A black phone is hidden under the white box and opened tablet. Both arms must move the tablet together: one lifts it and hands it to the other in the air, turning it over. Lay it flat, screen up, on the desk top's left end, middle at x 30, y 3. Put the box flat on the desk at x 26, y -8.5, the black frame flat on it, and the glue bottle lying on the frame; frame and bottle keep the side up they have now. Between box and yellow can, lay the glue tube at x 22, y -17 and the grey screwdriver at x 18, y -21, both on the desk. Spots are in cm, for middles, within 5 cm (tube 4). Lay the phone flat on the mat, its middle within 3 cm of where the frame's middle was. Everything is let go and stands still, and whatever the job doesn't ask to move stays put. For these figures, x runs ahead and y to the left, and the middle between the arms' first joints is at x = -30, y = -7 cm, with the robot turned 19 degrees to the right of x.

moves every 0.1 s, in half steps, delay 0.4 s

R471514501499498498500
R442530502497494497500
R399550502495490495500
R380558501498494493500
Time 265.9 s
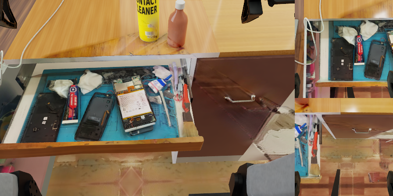C552 R557558346498589546600500503098 L423560344497589546600501505098

R371558503500498492500
R374558508502502492500
R377560515502506492500
R376568519500506490500
R373574520499506489500
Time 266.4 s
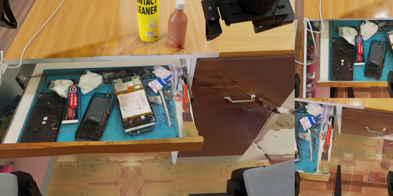C552 R538568346495591540599497517098 L423560344497589546600501505098

R372572518500504490500
R376574519500504492500
R376574519502502492500
R396576520505504497500
R415580520506504499500
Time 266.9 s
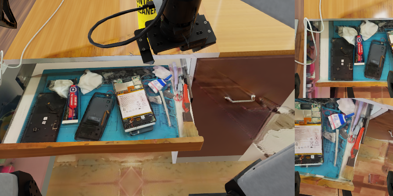C552 R509582347498593537596491527098 L423560344497589546600501505098

R454576518508506502500
R483582512506506499500
R498570508504506499500
R500554508504506499500
R496530509506504499500
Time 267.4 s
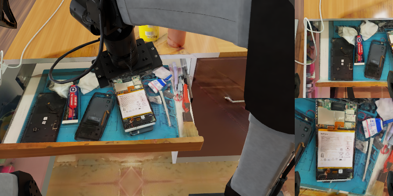C552 R486600348501594534594488531098 L423560344497589546600501505098

R498516508504504499500
R503508505
R506508501
R509510498499504494500
R509510498499504494500
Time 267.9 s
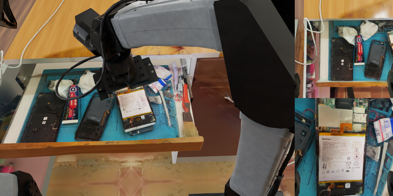C552 R485611349500594535595488530098 L423560344497589546600501505098

R509508498499502494500
R507506496
R505502495
R503502495
R503502497
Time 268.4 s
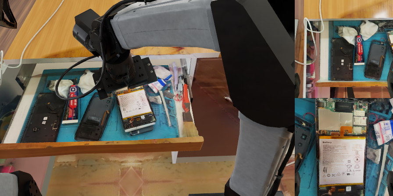C552 R485611350501593536595488529098 L423560344497589546600501505098

R503502497
R503502497
hold
hold
hold
hold
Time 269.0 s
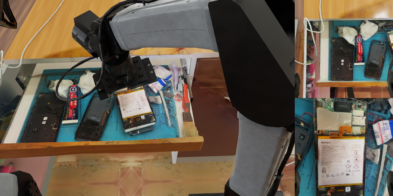C552 R485612349502593537595487528098 L423560344497589546600501505098

R498528491500502500500
R498556483
R496562483
R490556498503504505500
R483542512506504510500
R481524518508504510500
R486520517506502508500
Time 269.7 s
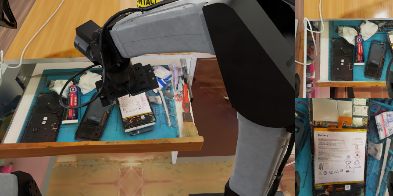C552 R487617346505594534594484529098 L423560344497589546600501505098

R488518516506502508500
R496514516507500506500
R506510516505502505500
R508502516505500505500
R508498518505500505500
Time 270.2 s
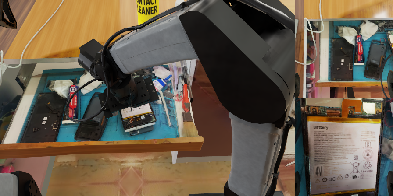C552 R487626345505594534595485528098 L423560344497589546600501505098

R506500518505500505500
R502500519505498505500
R496500516504498507500
R496500516504498509500
R494498515501498515500
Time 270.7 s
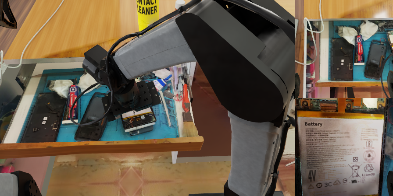C552 R488629345505594534595485527098 L423560344497589546600501505098

R493496513499498520500
R489492512498498526500
R485486511497498530500
R485480511498498524500
R485476511502496519500
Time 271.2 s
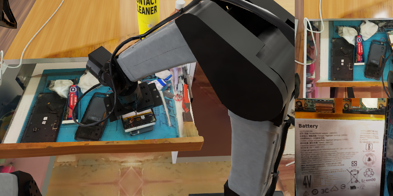C552 R489631345503594534596487527098 L423560344497589546600501505098

R487476511503496513500
R489476512505496512500
R488474514505496512500
R488476514505496512500
R488478514506498510500
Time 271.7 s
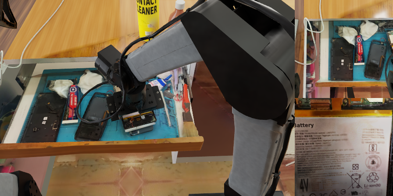C552 R489633345496595530597496526098 L423560344497589546600501505098

R490486508502498507500
R495496503
hold
hold
hold
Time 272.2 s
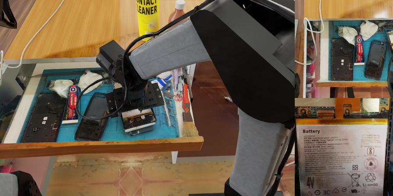C552 R488630346491594532596500527098 L423560344497589546600501505098

hold
R500498502502500500460
R500498502502500500460
R498498501502500500460
R498498501502500500460
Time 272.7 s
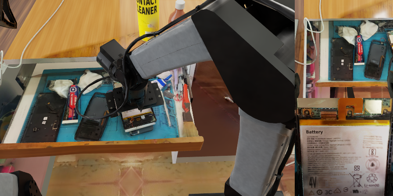C552 R488630346490594532596501528098 L423560344497589546600501505098

R498498501502500500460
hold
hold
hold
hold
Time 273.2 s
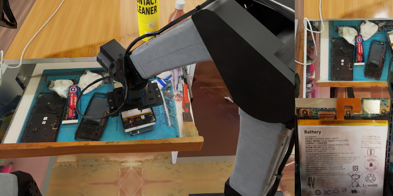C552 R488630346490594532596500527095 L423560344497589546600501505098

R499470496
R498442491
R499400485498502508490 L507504504502498490500
R494366484497502514490 L513508505502498482500
R486378488493502529490 L524516510506496468500
R486410488486502540490 L531518516509494457500
R491450487479502544490 L538518520512492450500
R490468489476502546490 L544512521515492446500
R480468489477500550490 L546506522518492445500
R472462489480498555490 L546500522520494445500
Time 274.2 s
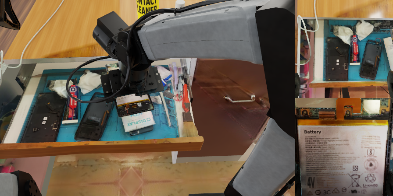C552 R486611345480592533595510529095 L425562344503589545600493507098

R466454496483498562490 L546498524520494443500
R463448499484498564490 L548498524520494443500
R461446501486498565490 L547498526520494443500
R459442500486496565490 L547496526520494443500
R459438500488496567490 L543492525520492443500
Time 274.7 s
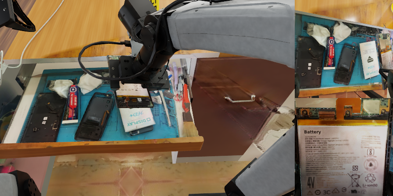C552 R487605345458588523590537522095 L431568347527583549592463512098

R460434503488496567490 L543490525520492443500
R460430503490496567490 L541488527522492444500
R460426503489494569490 L541486527522494444500
R462422503491494570490 L538484528522494444500
R464418504491492570490 L536480528522494446500
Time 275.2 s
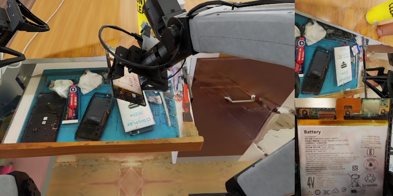C552 R485600345432572517574566514095 L439574350549567556574434515098

R466416504493492570490 L539478526523496450500
R468412503495492571490 L539474526524496452500
R472412503496492567490 L555468528522500460500
R474414504499492564490 L565462530522500468500
R478420505501492556490 L567456531519502480500
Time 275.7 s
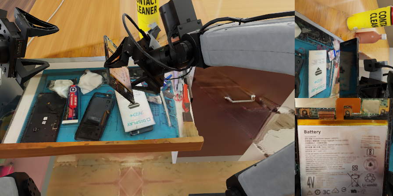C552 R481595346413547515548588503095 L445579353562546563547413517098

R483432504502492550490 L557456528517498490500
R487444503503492540490 L537460526516494496500
R491450502506492532490 L526472521513492499500
R494458499509492523490 L511480513509492498500
R497468497509494515490 L504484509508494500500
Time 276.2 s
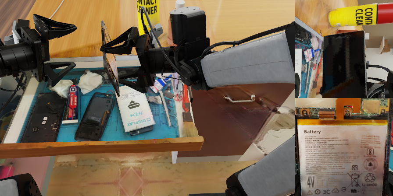C552 R477586346402517515516599495095 L457580356570529565528405513098

R497478495508494508490 L499484506508496500500
R499488498507496506490 L499486504508498502500
R499492498507496504490 L500488502508498502500
R499492498507496504490 L500488502506498501500
R499494498505496503490 L502488500506500501500
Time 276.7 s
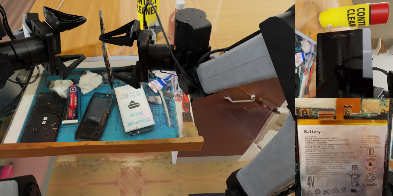C552 R476581347401503514502600494095 L462577359570526567526404511098

L502492500
L502496500
hold
hold
hold
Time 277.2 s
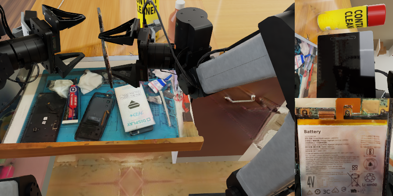C552 R476579346401500512500600497095 L462576359569525568526404509098

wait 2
L514498503502502499500
L527496507502504499500
L537496509
L538502512
L529508515
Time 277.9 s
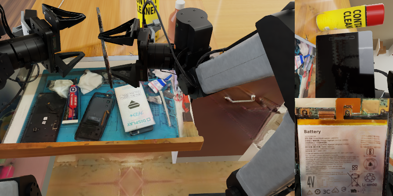C552 R476579346401500511500600497095 L462576359569524568526404508098

L523510516496496499500
L511516515496494499500
L503520513496494499500
L498526510
L496532507
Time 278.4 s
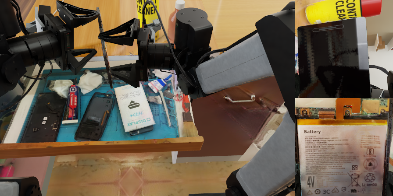C552 R476579346401500511500600497095 L470574359572523566526404504098

L499532506
L499528506
L501522506
L502518507499500496500
L509514506500500492500
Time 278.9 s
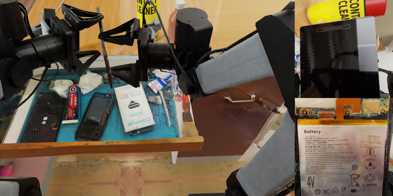C552 R476579346401500511500600497095 L471577360571523567526404505098

L513512507499500489500
L515508508499500485500
L514506510502498482500
L508504508503498478500
L505500505504498474500
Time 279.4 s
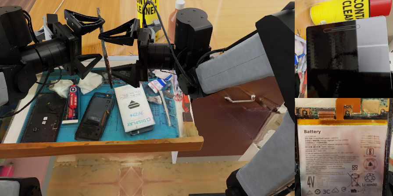C552 R476579346401500511500600497095 L472579361571521567525403505098

L499494504504498474500
R500496500 L495492503504500474500
R500496500 L493492502503500478500
R500496500 L495490503502502482500
R500496500 L496490501503500486500
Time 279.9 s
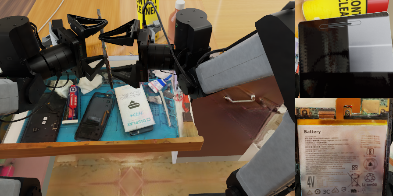C552 R476580346401501511500600496095 L474580361573512568514401503098

R500496500 L494494501502500492500
L496498501
L495500503
L495502503
L495504503
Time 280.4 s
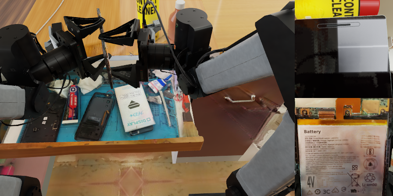C552 R476580346401500511500600497095 L474579362573503568503400501098

L496504501
L498504501
hold
hold
hold
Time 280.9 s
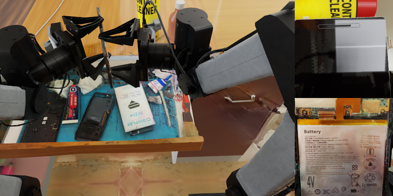C552 R476579346401500511499600498095 L474578362573501568501400500098

L500502500498500500460
L500504500498500500460
L500502500500500500460
L500502500500500500460
L500500500500500500460
hold
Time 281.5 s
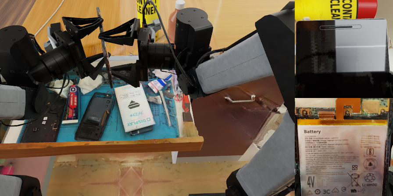C552 R476579346401500511499600498095 L474579362573501568501400501095

hold
hold
hold
R500500500500500500514
R500500500500500500505
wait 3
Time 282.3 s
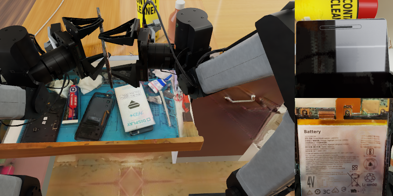C552 R476579346401500511500600497095 L474579362573501568501400501095

hold
R514502503
R529504507
R562506517
R586506519
R573512512503502486500 L486502517501502515490
R548520499505504472500 L470506532499504529490
R529522493506506460500 L457506547498506541490
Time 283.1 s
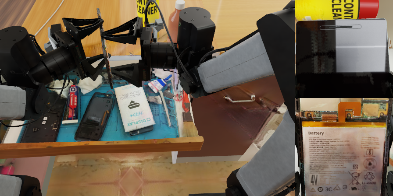C552 R479579348401500512499600498098 L474579362573502568501400502095

R526526496505510454500 L456506553499510547490
R533548502500518449500 L461520548494514550490
R538566503495522445500 L463536542489516551490
R541568500495522443500 L462542536487516552490
R543558502498522442500 L461540534487516552490
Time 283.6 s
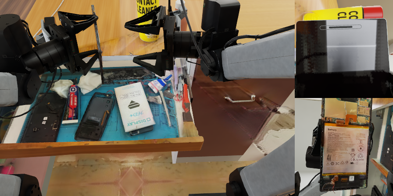C552 R490576353402508518509599507098 L468579368572511569514401502095

R545548503502524443500 L459534533489516553490
R547544503504524441500 L456532535489514553490
R545544501504522443500 L455534534489514553490
R545540503506522444500 L453534534489512553490
R543538502506522444500 L450532535489512553490
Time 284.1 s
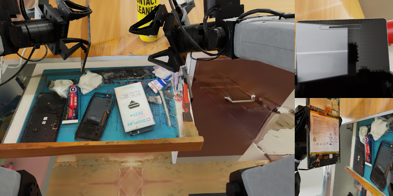C552 R496581356412535533539592508098 L458583380568536564544410503095

R545534503506522442500 L448530535489512553490
R546530505508522442500 L446526536489510555490
R548526508508524442500 L446526534489510555490
R550526506508524444500 L446526534487510554490
R552524507510524445500 L446526534487510552490
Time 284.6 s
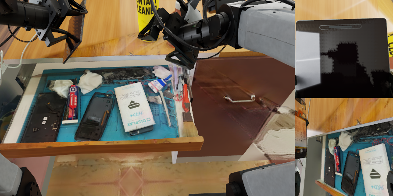C552 R504585359433557547567574506098 L449587390556558559571429502095

R554522507510526443500 L446526534487510552490
R553522509510526443500 L449528533487510554490
R553518509510526443500 L449524533487510552490
R557520512510526443500 L451522533487508552490
R559536512508528442500 L456522528488508549490
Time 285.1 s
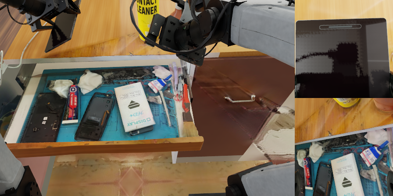C552 R510588362460570559587549501098 L438591401537575555590456500095

R559548512509528440500 L463522524487508546490
R550586508506524450500 L471534518488508538490
R542620504506518460500 L476544515487506534490
R534632496501512471500 L487554503490504522490
R521616499502508482500 L496554501492504515490
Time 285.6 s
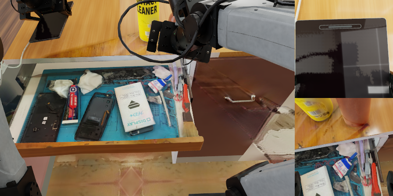C552 R516590365490572569597521492098 L426595411514585551599485497095

R507574504506504491500 L504544501498502510490
R501552506507504496500 L508534502499502506490
R502532500505502497500 L509516504
R503524495 L509500506
R507522489499502494500 L509496506
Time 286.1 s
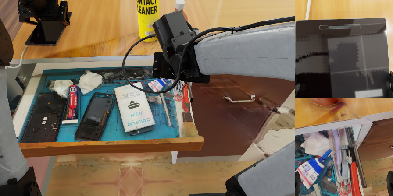C552 R522611365510572569599502484098 L421604413503589546600500495095

R508524485498502493500 L510498502
R511526482496502493500 L510498500
R511526482494502492500 L510498500
R507514489495502495500 L506498499
R503506495
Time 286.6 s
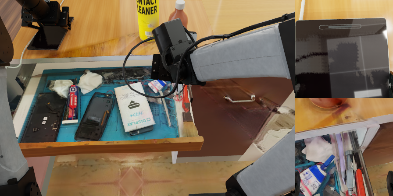C552 R521613368509568572599504484098 L421607413502589546600501494095

R501502496
R501502496
R501504496
R501504496
hold
